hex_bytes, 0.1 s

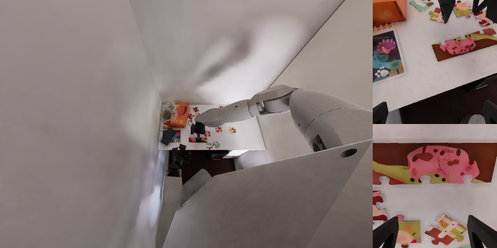R 89 925 367, 0 100 0, -100 0 3, 65. L -23 861 205, 26 65 72, 94 0 -34, 90. Base. Head -38 65. Camera 982, 0 90 44, 100 0 0

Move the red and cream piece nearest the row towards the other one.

7AF7508067F77F97F3460800800800800800800021800800800800800
